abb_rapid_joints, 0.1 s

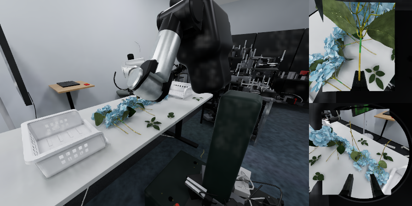R joints -8 -40 -26 -103 -85 71 -145, 380 -327 265, 58 57 -57, 71 -70 2, 39. L joints -10 38 -8 -129 44 77 105, 300 170 188, 34 -39 -86, -75 -67 1, 1. Camera -301 685 451, 62 -70 -37, -75 -66 0
T_ROB_R: MoveAbsJ [-7.8,-40.3,-25.8,-103.3,-84.9,70.9,-144.8], vmax, fine, tool0;
T_ROB_R: g_MoveTo 39.1;
T_ROB_L: MoveAbsJ [-9.9,37.5,-7.9,-129.2,44.4,77.5,104.8], vmax, fine, tool0;
T_ROB_L: g_MoveTo 0.6;

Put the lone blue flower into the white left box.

T_ROB_R: MoveAbsJ [-8.1,-30.7,-23.2,-104.0,-74.0,57.7,-142.1], vmax, fine, tool0;
T_ROB_R: g_MoveTo 39.5;
T_ROB_L: MoveAbsJ [-4.0,40.2,1.2,-128.6,47.4,75.4,103.8], vmax, fine, tool0;
T_ROB_L: g_MoveTo 0.0;
